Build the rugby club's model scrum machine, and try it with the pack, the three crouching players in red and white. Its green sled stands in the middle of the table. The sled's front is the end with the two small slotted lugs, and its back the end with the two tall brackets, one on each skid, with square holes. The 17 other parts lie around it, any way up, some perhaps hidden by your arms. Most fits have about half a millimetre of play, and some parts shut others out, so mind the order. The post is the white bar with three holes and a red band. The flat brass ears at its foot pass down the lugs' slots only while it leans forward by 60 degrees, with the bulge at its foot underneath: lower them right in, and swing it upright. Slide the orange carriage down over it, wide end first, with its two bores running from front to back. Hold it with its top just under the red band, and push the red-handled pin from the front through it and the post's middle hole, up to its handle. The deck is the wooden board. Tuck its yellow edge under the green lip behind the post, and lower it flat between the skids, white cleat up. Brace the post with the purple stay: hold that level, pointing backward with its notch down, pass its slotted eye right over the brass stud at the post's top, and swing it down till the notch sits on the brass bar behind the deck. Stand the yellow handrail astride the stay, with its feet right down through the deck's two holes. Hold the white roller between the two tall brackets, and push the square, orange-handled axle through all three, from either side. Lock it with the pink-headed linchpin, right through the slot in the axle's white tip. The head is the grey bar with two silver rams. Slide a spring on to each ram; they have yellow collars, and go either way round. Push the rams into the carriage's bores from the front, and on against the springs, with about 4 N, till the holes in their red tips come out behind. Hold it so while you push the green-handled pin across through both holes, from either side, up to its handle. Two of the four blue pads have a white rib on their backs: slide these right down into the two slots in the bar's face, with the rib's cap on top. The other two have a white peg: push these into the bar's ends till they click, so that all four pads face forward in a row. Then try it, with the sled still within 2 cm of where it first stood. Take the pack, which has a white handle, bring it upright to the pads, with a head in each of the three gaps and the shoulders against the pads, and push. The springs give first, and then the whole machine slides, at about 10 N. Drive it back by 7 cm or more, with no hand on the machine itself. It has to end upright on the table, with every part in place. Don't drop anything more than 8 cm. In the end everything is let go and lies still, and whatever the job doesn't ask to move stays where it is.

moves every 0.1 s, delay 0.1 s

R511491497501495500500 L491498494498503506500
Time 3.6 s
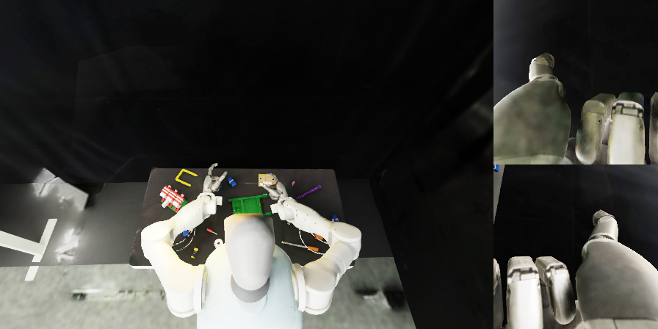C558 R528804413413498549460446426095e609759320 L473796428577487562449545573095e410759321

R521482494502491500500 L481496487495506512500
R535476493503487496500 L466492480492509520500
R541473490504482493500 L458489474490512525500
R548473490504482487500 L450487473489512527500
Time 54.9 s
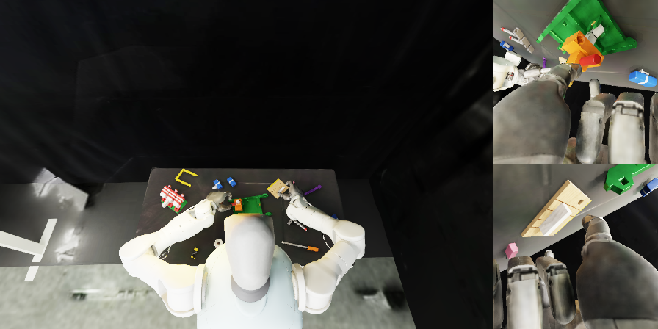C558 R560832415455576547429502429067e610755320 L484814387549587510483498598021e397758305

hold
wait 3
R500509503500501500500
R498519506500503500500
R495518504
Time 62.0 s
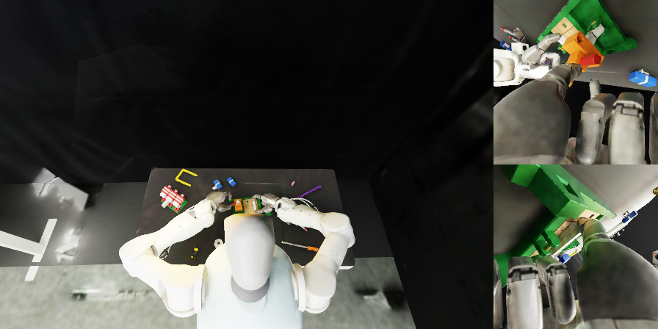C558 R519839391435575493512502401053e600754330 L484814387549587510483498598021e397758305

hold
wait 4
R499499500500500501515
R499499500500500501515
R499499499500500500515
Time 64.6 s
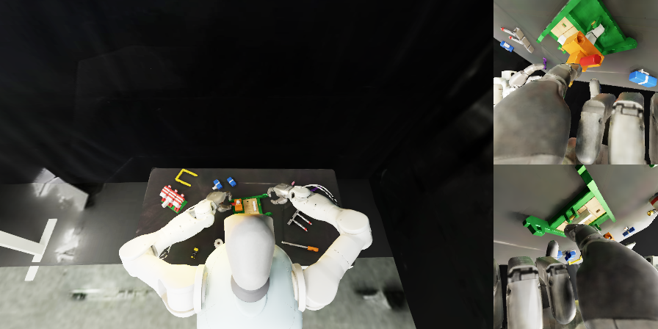C558 R545823397457590494524505403020e611738325 L484814387549587510483498598021e397758305

R562505518507492479500
R561512518507492479500
R558519517507491480500
R554523517507491481500
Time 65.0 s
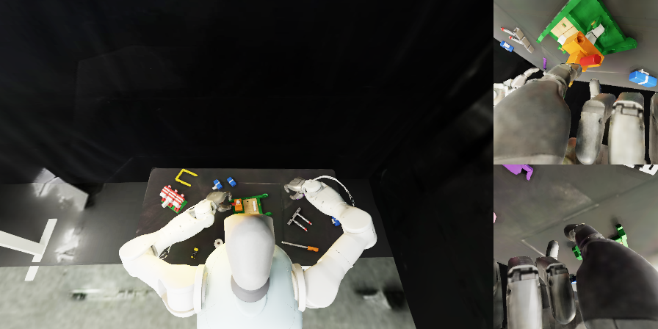C558 R572826405488599501538505408020e611733325 L484814387549587510483498598021e397758305

R546522513505493483500
R538519511504494486500
R523506506503496492500
R511495502502498496500
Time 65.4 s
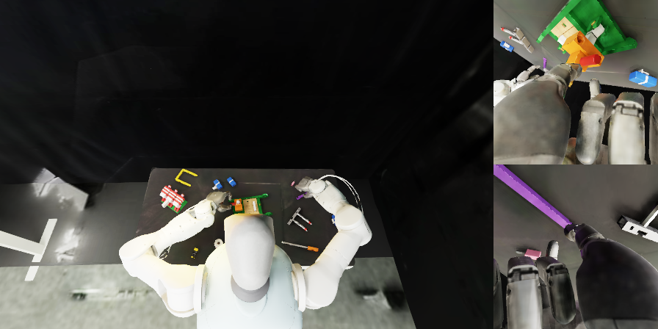C558 R591834411511599508548502412020e608736328 L484814387549587510483498598021e397758305

R506494502
R502498500
R500500500
hold
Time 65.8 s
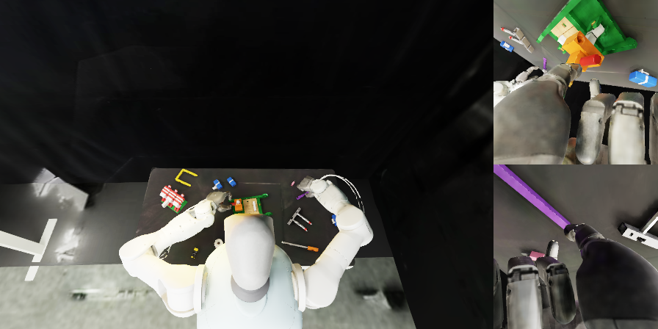C558 R593832411513599510549502413020e608735328 L484814387549587510483498598021e397758305

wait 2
R500510501
R501520502
R500519501
R499515500
R500511500
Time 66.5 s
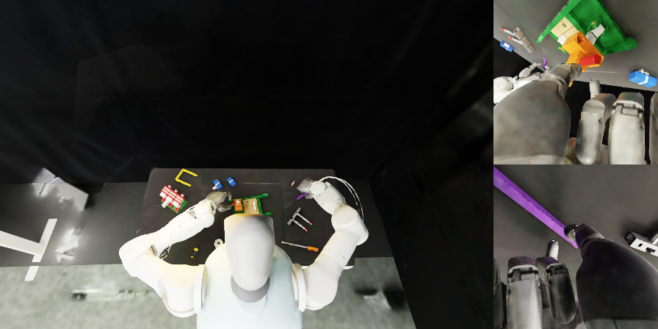C558 R594839412514599510549502413020e606739329 L484814387549587510483498598021e397758305

R500509500
R499505500
R499502500
R500500500
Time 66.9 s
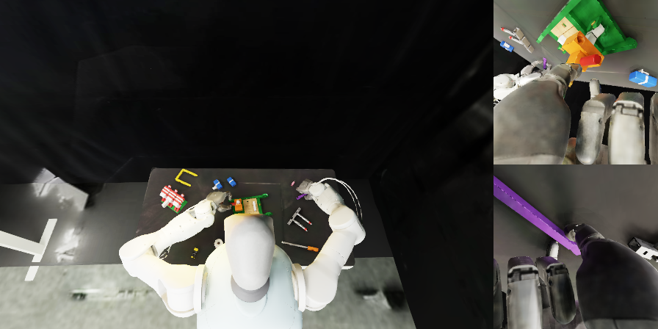C558 R594842412514599510549502413019e604742330 L484814387549587510483498598021e397758305

hold
hold
hold
hold
R500500500500500501482 L505484503498501494500
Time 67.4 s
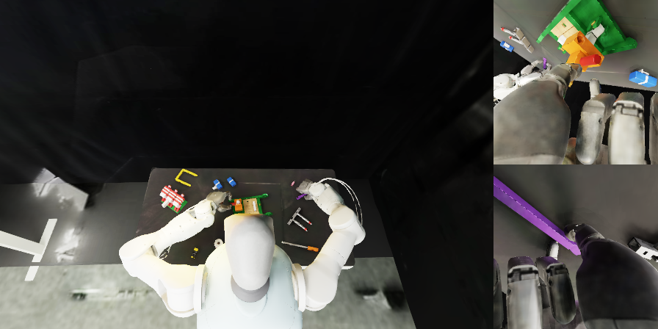C558 R594842412514599510549502413019e604742330 L484814387549587510483498598021e397758306

R500500500500500501482 L510468506496502489500
L516454511496502483500
L521447514495502478500
L523450516496501473500
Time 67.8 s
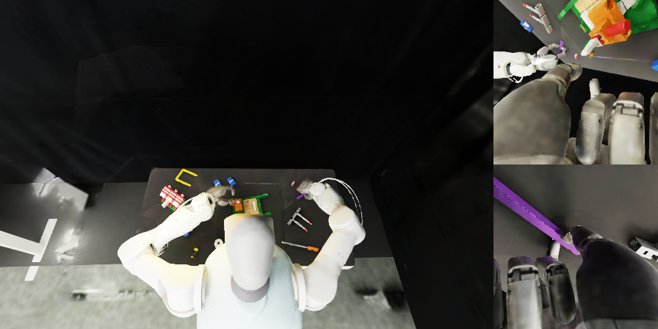C558 R594842412513599510549503413008e604742330 L490798390566575504486508599021e397757307

L525454518497500469500
L525470520498497466500
L525482522500493463500
L513501515502492470500e519526501
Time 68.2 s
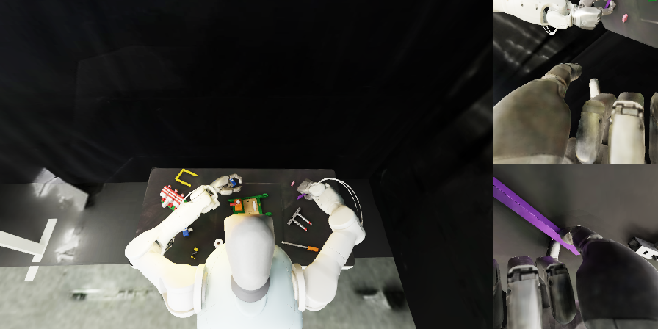C558 R594842412513599510549503413008e604742330 L499782398591542503490517598021e401762310

L501514511503492476500e516523497
L490513506502495487500
L485507499501498495500
L489503500
